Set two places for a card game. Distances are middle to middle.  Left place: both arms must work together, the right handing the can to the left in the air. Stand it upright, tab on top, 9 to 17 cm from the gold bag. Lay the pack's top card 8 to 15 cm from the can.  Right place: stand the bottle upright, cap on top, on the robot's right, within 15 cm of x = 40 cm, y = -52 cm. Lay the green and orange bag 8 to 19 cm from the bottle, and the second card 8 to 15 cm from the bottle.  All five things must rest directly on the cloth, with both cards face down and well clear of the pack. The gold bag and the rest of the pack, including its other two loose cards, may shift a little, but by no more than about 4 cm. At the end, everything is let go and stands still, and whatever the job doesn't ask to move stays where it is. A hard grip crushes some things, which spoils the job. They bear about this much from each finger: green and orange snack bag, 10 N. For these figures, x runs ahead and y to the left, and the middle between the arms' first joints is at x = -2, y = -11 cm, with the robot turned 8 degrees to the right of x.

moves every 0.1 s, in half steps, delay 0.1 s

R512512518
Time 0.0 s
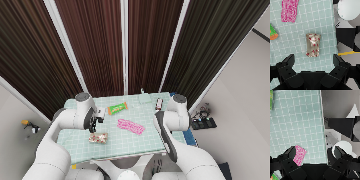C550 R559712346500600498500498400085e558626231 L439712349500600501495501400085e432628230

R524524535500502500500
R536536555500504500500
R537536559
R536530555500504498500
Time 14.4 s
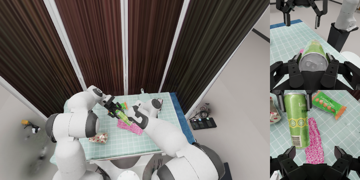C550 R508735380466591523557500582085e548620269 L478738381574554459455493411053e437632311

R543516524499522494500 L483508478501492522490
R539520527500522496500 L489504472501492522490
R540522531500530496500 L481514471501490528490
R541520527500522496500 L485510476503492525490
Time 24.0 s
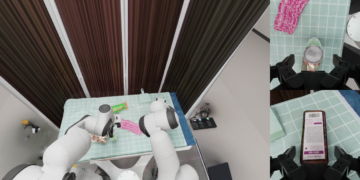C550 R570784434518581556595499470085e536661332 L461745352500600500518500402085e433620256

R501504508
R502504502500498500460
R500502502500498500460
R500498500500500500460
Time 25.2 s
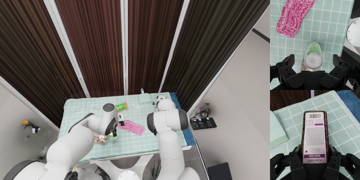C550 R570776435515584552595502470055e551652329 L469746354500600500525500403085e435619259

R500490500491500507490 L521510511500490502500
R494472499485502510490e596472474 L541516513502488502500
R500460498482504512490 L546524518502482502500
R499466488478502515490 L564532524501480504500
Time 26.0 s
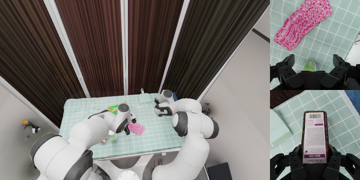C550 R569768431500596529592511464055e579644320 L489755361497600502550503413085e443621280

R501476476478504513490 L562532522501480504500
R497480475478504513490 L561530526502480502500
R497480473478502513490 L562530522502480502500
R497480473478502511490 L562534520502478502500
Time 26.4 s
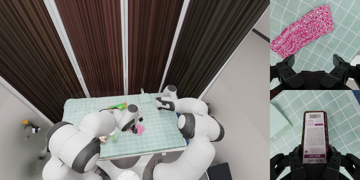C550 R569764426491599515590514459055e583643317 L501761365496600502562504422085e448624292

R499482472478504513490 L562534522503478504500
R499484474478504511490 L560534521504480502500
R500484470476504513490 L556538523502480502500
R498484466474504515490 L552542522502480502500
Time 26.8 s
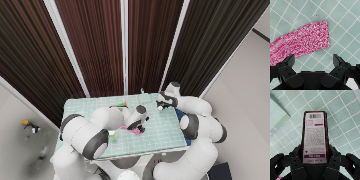C550 R569761420482598499587515453055e585643316 L513768368494600503573506432085e454630303

R497488473478502511490 L540536519501484504500
R499488472476504511490 L529534512502488502500
R499486462470506514490 L517536508502488502500
R500482454466506518490 L509540507502494500480
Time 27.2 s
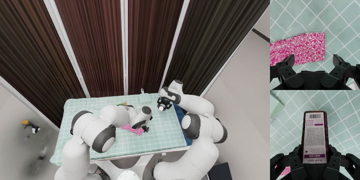C550 R568759413472594482584515447055e588646317 L519776370492600503580508441085e459636310

R503482458466504516490 L507538505502498500480
R499486458466504516490 L501524504502500500484
R497488457464504514490 L500516504500500502493
R501488458466504514490 L504516502
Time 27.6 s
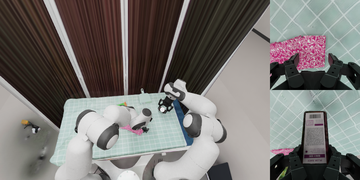C550 R569757404460583462580512441055e592651320 L520781370492600504580509441065e461639313

R501488456464504514490 L502516502
R499496458464504512490 L500510504
R501502462467504510490 L502504502
R501502478479502505490
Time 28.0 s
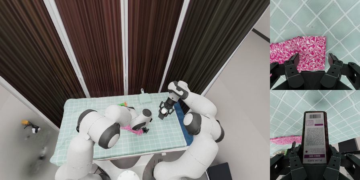C550 R569756395451567445577504437055e595658324 L520783371492600503580508441065e462640314

R501506488485500504490
R501508492488500502490
R499516494486500502490
R500512498492500501490
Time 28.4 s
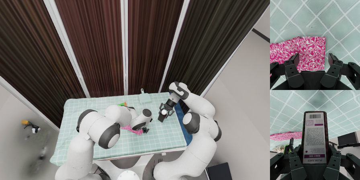C550 R568759393448560439576502436055e596664327 L520783371492600503580509441065e462640314

R502504498
R502502498
R503506494496500498490
R502512496
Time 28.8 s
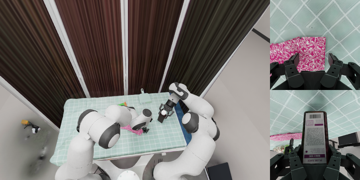C550 R568761393447559439576501435055e596667328 L520784371492600503580509441065e462640314

R502512498
R502506500
hold
R502498496
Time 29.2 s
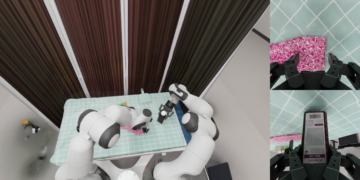C550 R568763393447559439576501435055e596668329 L520784371492600503580509441065e462640314

R502498496
R502498496
R502498496
R502498496
R502498496
R502502496
R500506496
R500508498
R500510500
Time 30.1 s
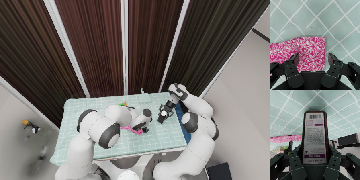C550 R569763393448559438576500435055e596668329 L521784371492600503580509441065e462640314

R500512500
R500512500
R500510500
R502510500
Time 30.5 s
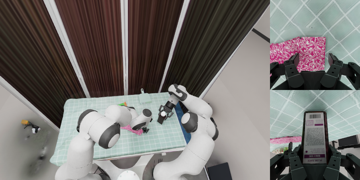C550 R569765392448558438576500435055e596669329 L521784371492600503580509441065e462640314

R502514500
R502518500
R500500500
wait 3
R500498498
hold
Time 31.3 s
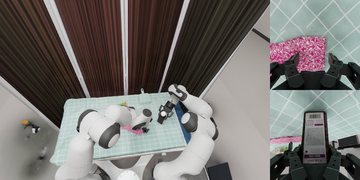C550 R569765393448559438576500435055e596669329 L521784371492600503580509441065e462640314

R500498500500500502530
R500498500500500502530
R500498500500500502530
R500500500500500500523
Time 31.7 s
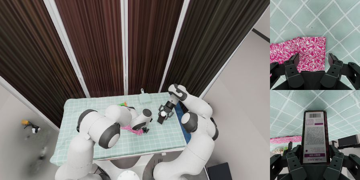C550 R569765392448558438577500436070e596669329 L521784371492600503580509441065e462640314

R505480507500500500515
R510460513500500500506
R512422514
R507402509
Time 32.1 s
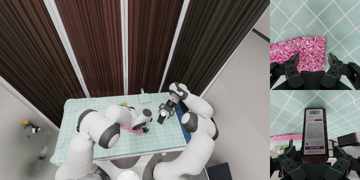C550 R571754395448559438577500436085e595666328 L521784371492600503580509441065e462640314

R502438502
R500482502
R498518500
R500512502
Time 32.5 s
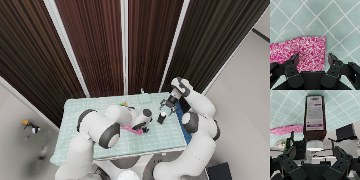C550 R570749394448558438577500436085e595664327 L521784371492600503580509441065e462640314

R502498502
R502496500
hold
hold
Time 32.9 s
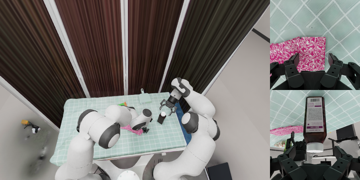C550 R571748395448558438577500436085e595664328 L521784371492600503580509441065e462640314

hold
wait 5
L502502500
L502506502500502500500
L502510502
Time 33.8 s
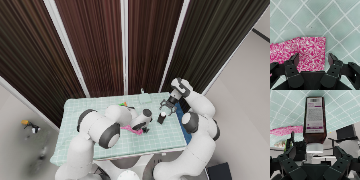C550 R571749395448558438576500436085e595664328 L521784371492600503580509441065e462641315

L502510500
L500508500
L500508502
L500510502
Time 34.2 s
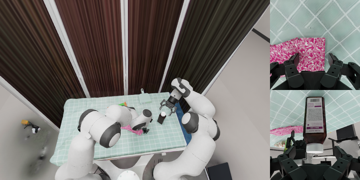C550 R571749395448558438577500436085e595664328 L521786371492600503580509440065e463642315

L502510502
L502510500
L500500500
hold
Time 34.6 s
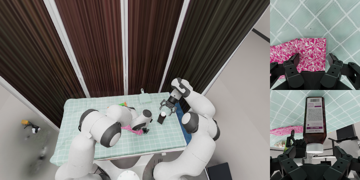C550 R571749395448558438577500436085e595664328 L521787371492600503580509440065e463642316

hold
hold
L500498498
L500496498
L500496500500500500487
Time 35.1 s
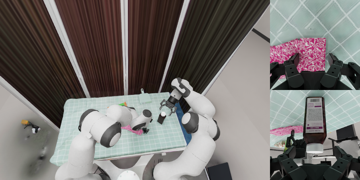C550 R571749395448558438577500436085e595664328 L521786371492600503580509440065e463642316

L500496500500500500487
L500498500500500500491
hold
hold
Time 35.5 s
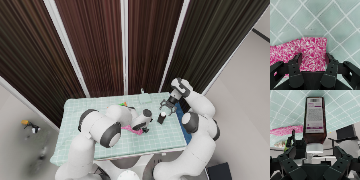C550 R571749395448558438577500436085e595664328 L521786371492600504580509440052e463641315

L500502500
L500488498
L498476498
L498444498
L498422500
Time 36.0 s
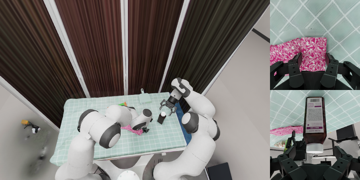C550 R571749395448558438577500436085e595664328 L521781371492600503580509440052e462640313

L498444500
L498482498
L500510498
L502504502
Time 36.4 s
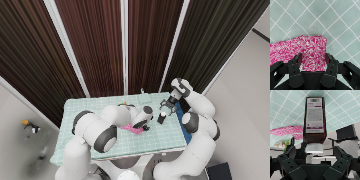C550 R571749395448558438577500436085e595664328 L521775371492600503580508440052e460636309

L500492504
L500494500
hold
hold
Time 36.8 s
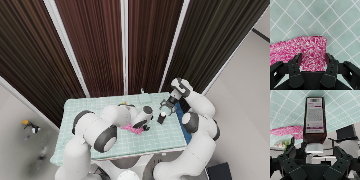C550 R571749395448558438577500436085e595664328 L521774371492600503580509440052e459635309

hold
L489490491500506500500
L480478481498510500500
L462476463498520498500
L452484452496526498500
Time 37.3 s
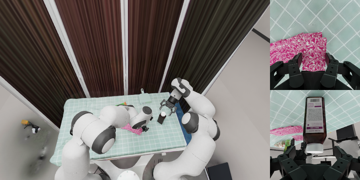C550 R571749395448558438577500436085e595664328 L517771368492600503574508434052e457633306

L455498454496522498500
L457498458497522496500
L457496456499526496500
L457496456499522496500
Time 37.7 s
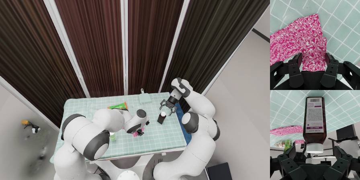C550 R571749395448558438577500436085e595664328 L508771359494600502561505421052e452628299

L457496456498522498500
L459498457496526498500
L459498459498522498500
L457498456499522496500
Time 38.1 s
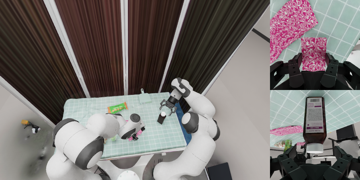C550 R571749395448558438577500436085e595664328 L499771350496600501547503412052e448624291

L455498454499526496500
L459498459499522496500
L457498458499522496500
L457500456499526496500
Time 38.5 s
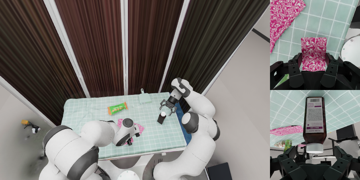C550 R571749395448558438577500436085e595664328 L490771341498600501531501405052e446621282

L459500459499522496500
L464512463500518498500
L470524466500520498500
L482540480500512498500
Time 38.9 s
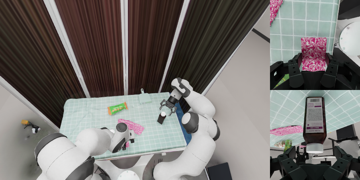C550 R571749395448558438577500436085e595664328 L483773333499600500515500401052e445621278

L491546495
L503542506
L503534506
L500524502
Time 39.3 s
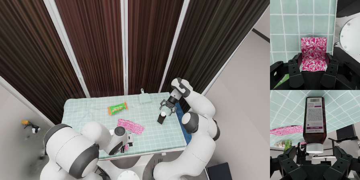C550 R571749395448558438577500436085e595664328 L481781332500600500514500401052e446623288

L502520502
L504516502
L502512502
L500506502
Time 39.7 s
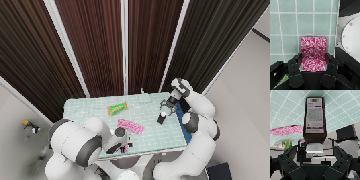C550 R571749395448558438577500436085e595664328 L481785332500600500514500401052e447625294

L500506502
L502504500500500500520
L502502500500500500520
L502500502500500498516
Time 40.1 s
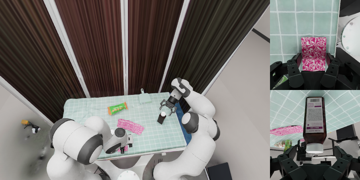C550 R571749395448558438577500436085e595664328 L481785332499600500514500401064e447625295

L502500502500500498508
hold
hold
R496476500502500498500 L500476500
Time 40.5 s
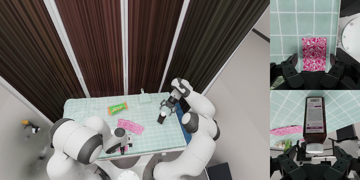C550 R571749395448558438577500436085e595663327 L482785332500600500514500401072e447624292

R492452499504500497500 L500450500
R467458486513500492500 L494426499500498502500
R445486471520500488500 L497422496
R428514461524500487500 L505426495498496500500
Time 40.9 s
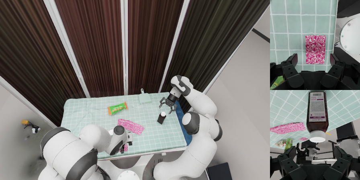C550 R565742393452566443577501436085e591654322 L481773333500600500515500401072e445621276

R432520463524502487500 L501428504
R439518470524502487500 L497430510500496500500
R440524466522502489500 L496428514500494500500
R461518477513500494500 L499456506
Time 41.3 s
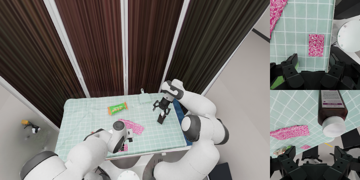C550 R550746386459579455578504437085e583638311 L481758335500600501519501402072e442620257

R464518479515500492500 L497468522
R458518481519502490500 L493472541498498500500
R435528468524502487500 L488456561498496500500
R457516473513500490500 L493470537
